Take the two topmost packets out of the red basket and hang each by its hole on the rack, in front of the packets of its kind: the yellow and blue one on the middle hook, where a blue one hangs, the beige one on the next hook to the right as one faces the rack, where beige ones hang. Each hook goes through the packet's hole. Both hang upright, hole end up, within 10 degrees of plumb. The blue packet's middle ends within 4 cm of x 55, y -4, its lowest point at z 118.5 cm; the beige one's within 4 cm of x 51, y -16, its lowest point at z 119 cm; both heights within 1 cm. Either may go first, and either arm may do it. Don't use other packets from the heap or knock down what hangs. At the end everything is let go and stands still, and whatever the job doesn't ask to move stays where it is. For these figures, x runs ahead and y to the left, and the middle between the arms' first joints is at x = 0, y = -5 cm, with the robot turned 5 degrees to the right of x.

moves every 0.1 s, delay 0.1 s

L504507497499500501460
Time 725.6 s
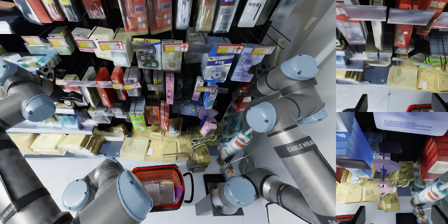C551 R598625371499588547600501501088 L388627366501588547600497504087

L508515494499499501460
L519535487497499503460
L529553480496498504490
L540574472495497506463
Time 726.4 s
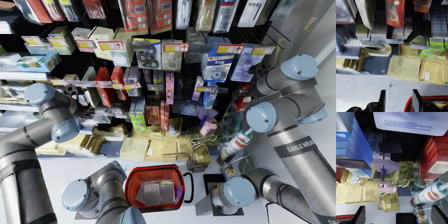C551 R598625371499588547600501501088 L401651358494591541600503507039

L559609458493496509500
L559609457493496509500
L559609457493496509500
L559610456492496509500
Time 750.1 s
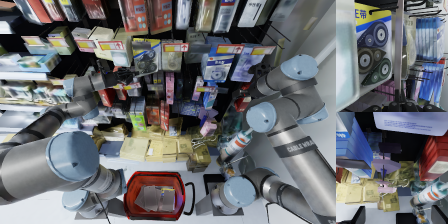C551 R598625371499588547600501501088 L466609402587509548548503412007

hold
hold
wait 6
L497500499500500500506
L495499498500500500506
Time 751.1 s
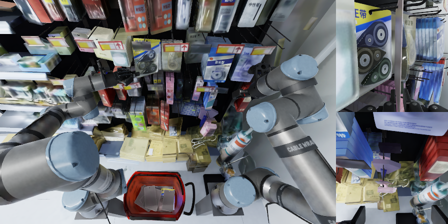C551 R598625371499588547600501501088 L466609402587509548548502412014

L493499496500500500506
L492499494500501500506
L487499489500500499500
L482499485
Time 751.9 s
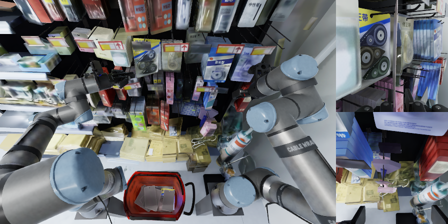C551 R598625371499588547600501501088 L459609396586509550550501413020

L498528432487482497540
L506544433484478496540
L515565444482475496540
L516560459485478496540
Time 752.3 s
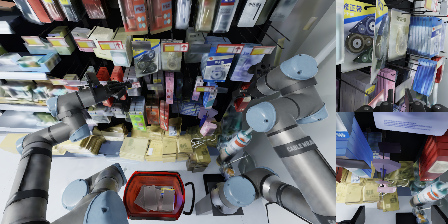C551 R598625371499588547600501501088 L459614380579513560561492421026

L521574466483475495536
L525584469482472495520
L530598469479468494508
L533607467477465493508
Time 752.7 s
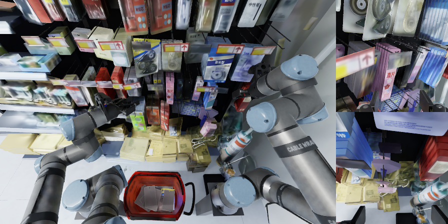C551 R598625371499588547600501501088 L464632371566521572575479438063

L534611466477463493500
L533614464476462493500
L532619463475461493500
L530626462474460493500
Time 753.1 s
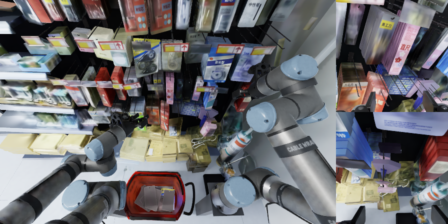C551 R598625371499588547600501501088 L472656366547532582587465465068

L527633461473458494500
L523636462473457494500
L519637463473457495500
L516633465474458495500
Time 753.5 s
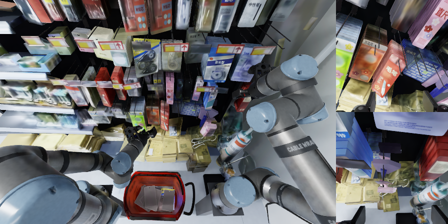C551 R598625371499588547600501501088 L478684360523550583589455502068

L513626469475460496500
L511621472476462496500
L510619474476462496500
L510618475475463496500
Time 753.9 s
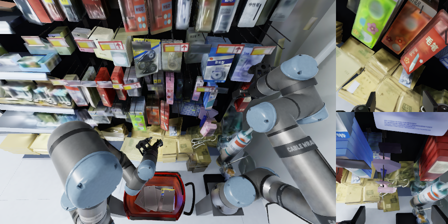C551 R598625371499588547600501501088 L482716353499567574580456541068

L510618475475463496500
L510617475475463496500
L510618475474463495500
L510618475474463495500
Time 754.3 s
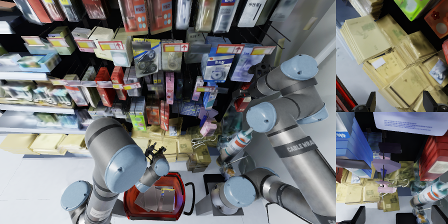C551 R598625371499588547600501501088 L485744347482581555560464572068

L510617475474463495500
L509617475475464495500
L508616476476465495500
L504614479479470496500
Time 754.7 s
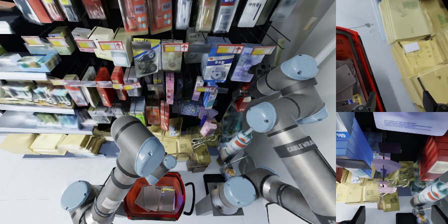C551 R598625371499588547600501501088 L488773342474592530533480592068

L499612481481474496500
L495604485485480497500
L491597488489484498500
L491577491492489499500
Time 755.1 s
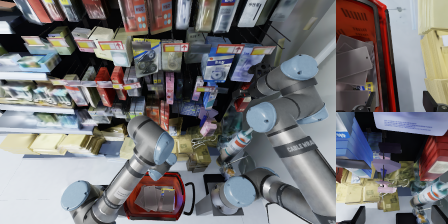C551 R598625371499588547600501501088 L489799337473596509511494599068

L492560493495492499500
L494539495497495499500
L496524497498497500500
L498513498
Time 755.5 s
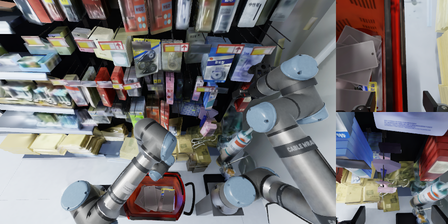C551 R598625371499588547600501501088 L487815336474597502503499600068

L499506499
L500503499
hold
hold
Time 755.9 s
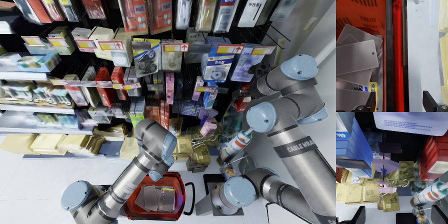C551 R598625371499588547600501501088 L487817335474597501502500600068

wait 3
L497509500
L494518501
L491530501500501499490
L488538502500501499490
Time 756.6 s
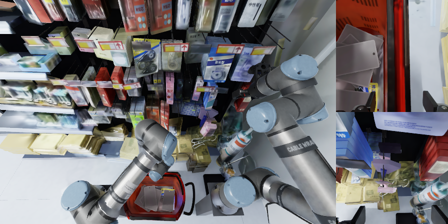C551 R598625371499588547600501501088 L486819335474596500502500600068

L489537502500501499480
L490534501500501500480
L493524501500501500464
L496515501500501500467
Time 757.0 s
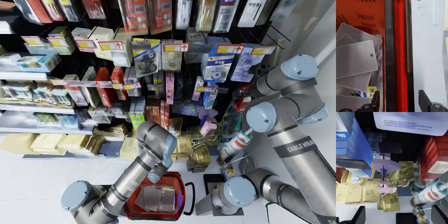C551 R598625371499588547600501501088 L484828335474597500503500600054

L497508501500500500474
L499504501501500500477
L499502500500500500483
L499501500500500500483
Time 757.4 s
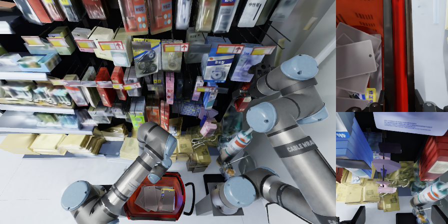C551 R598625371499588547600501501088 L483831335474597501503500600042

L499501500500500500483
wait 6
L498501502
L498501504
L496501508500498500490
L495501512500497500490
L493501517500496500490
L493501521500495500490
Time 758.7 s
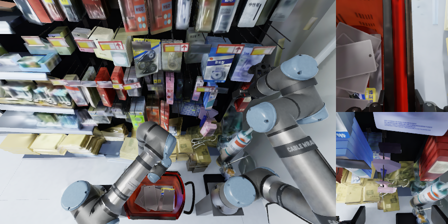C551 R598625371499588547600501501088 L482831337475597501502500600042

L492501523500494500490
L492501525500494500490
L493500524500495500490
L493500522500495500490
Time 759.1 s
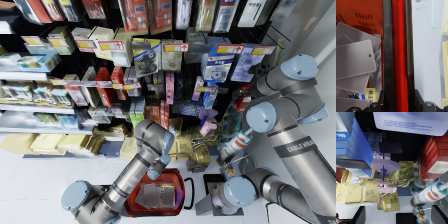C551 R598625371499588547600501501088 L480831342475597499498500600042

L494500518500496500490
L495500514500497500490
L497500510
L498500506
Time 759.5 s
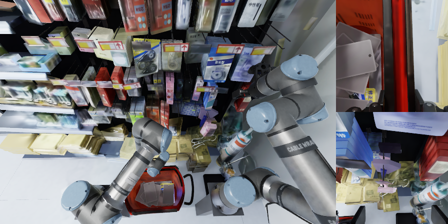C551 R598625371499588547600501501088 L479831346475597498494500600042

L499500504
L500500502
hold
hold
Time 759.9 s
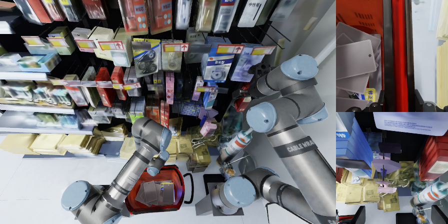C551 R598625371499588547600501501088 L479831347475597498493500600042

hold
L500500501500500500520
L500500501500500500520
L500500501500500500520
L500500501500500500520
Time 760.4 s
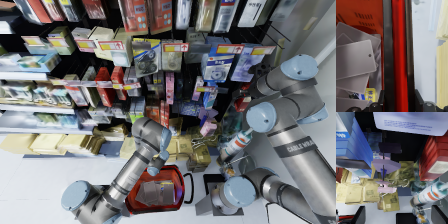C551 R598625371499588547600501501088 L479831348475597498493500600044

L500500501500500500515
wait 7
L501496500
L502492500
L505482500
L507472500
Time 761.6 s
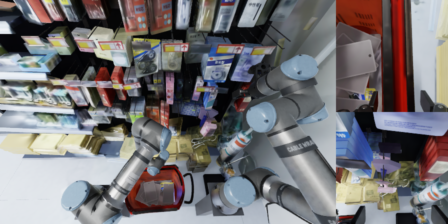C551 R598625371499588547600501501088 L479830348475597498493500600062

L510464496499503501500
L511459492497506501500
L510464482492514503460
L508470474488521505460
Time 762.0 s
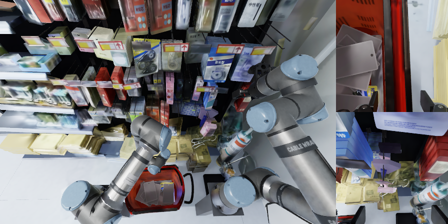C551 R598625371499588547600501501088 L481823347474597498496501600062

L506479463482530506460
L503487455478537508490
L501495450476541508470
L500502448474544509486
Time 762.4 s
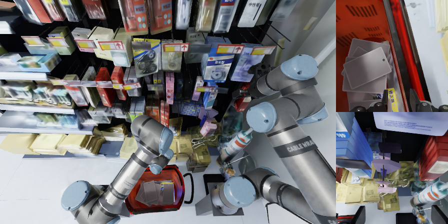C551 R598625371499588547600501501088 L482817339468594491517515597027

L499511448474545509500
L497518448473546509500
L494527447473546509500
L492533447473546510500
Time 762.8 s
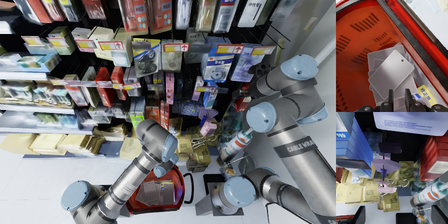C551 R598625371499588547600501501088 L483819327458589485549537579020

L492539449474544509500
L492544451475543509500
L493554458478537508500
L495562465481532507500
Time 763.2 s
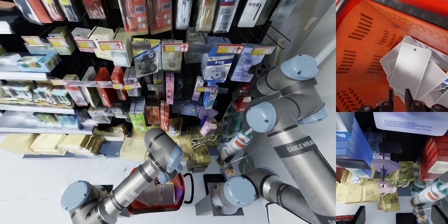C551 R598625371499588547600501501088 L481828315446582484570555546020

L497575475486523505500
L499585483490516504500
L501587489494511502500
L501585493496507502500
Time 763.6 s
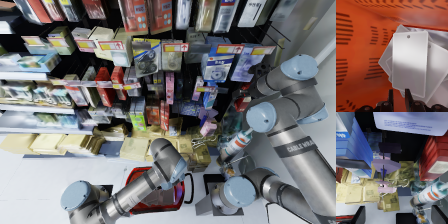C551 R598625371499588547600501501088 L481845308439578486575563522020

L501570495497505501500
L501555496498503501500
L500536497
L500522498
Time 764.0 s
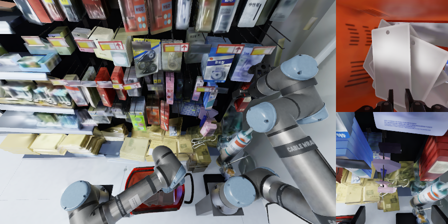C551 R598625371499588547600501501088 L481863307437577486575564517020

L500512499
L500506499
L500503499
hold
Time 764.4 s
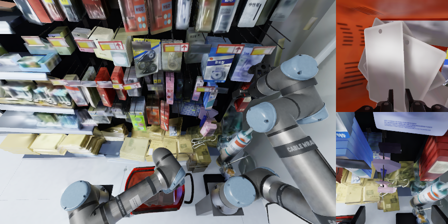C551 R598625371499588547600501501088 L482867307437577486575564516020

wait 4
L498508500500499501500
L496516501500497501500
L492522501500496502500
L489524501499495503500
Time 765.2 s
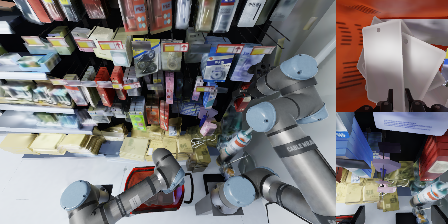C551 R598625371499588547600501501088 L481869306437576486574565516020

L486519500499496504500
L483513499499497504500
L479507498499498506500
L475503497499499507500
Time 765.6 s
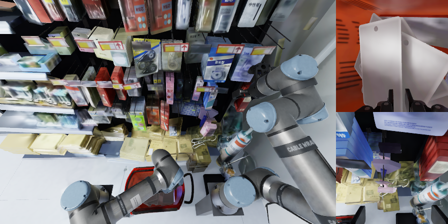C551 R598625371499588547600501501088 L478873306435574483572567518020

L472501497499499508500
L470500497498500508500
L469499496498500508500
L469499496498500508500
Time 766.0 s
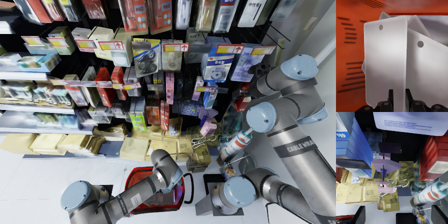C551 R598625371499588547600501501088 L472874305431570482568571518020

L473499492498497507500
L477498488499494506500
L482498483499491505500
L487498480499489504500
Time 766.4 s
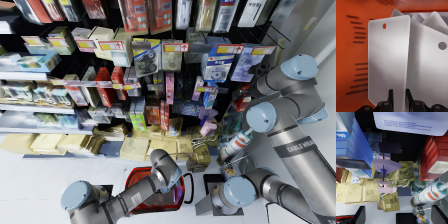C551 R598625371499588547600501501088 L466874303427566479563575518020

L491499484499491503500
L495499488499493502500
L497499493499496501500
L498500497
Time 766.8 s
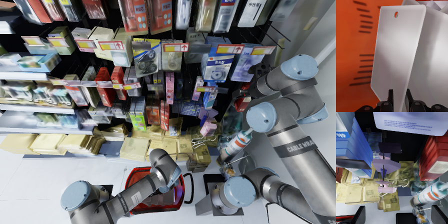C551 R598625371499588547600501501088 L463874299427564473560577522020

L499500498
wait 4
L497500501500504500500
L494500501500508500500
L492500501501511500500
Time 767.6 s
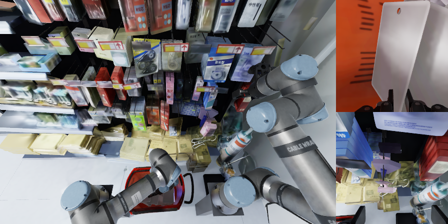C551 R598625371499588547600501501088 L463873298428563472559578522020

L491500501501513500500
L493500501501510500500
L495500501500507500500
L498500501500504500500
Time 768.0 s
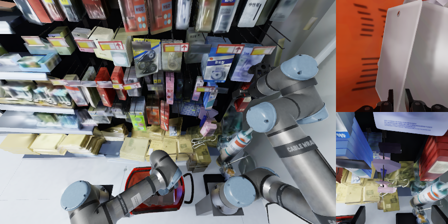C551 R598625371499588547600501501088 L461873298425563479561578517020

hold
hold
hold
hold
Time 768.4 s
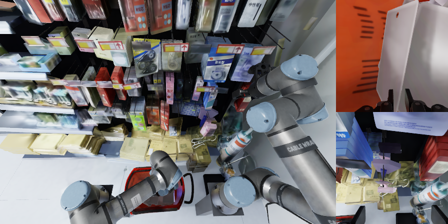C551 R598625371499588547600501501088 L460873298425563481561578515020

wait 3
L497499498500503500500
L494498497500505500500
L491496496500505501487
L490494497500504502487
L489484497499503503480
L489474498499501504480
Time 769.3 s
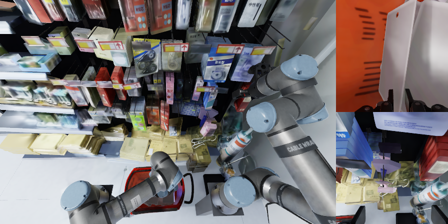C551 R598625371499588547600501501088 L458873298424563484561578513015

L491461499499501503489
L493452499500500502493
L497445500500500501495
L500441501
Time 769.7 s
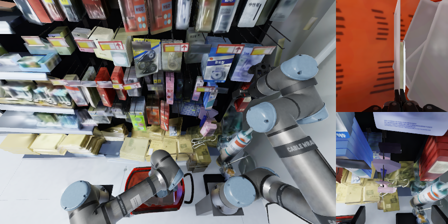C551 R598625371499588547600501501088 L456865297422560484559580511003

L501454501
L502468501
L501481501
L501490501
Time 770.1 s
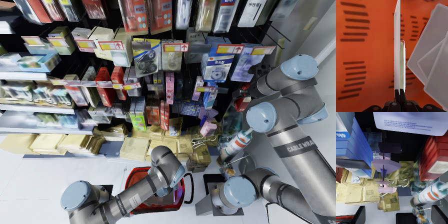C551 R598625371499588547600501501088 L456854297422560484559580511003

L501495501
L501497501
L501498501
hold
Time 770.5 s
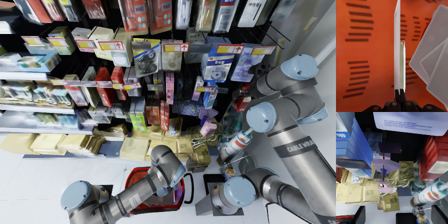C551 R598625371499588547600501501088 L456852297422560484559580511003

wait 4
L501494500
L502486500500501499497
L505465501500502497497
L507446501501503496497
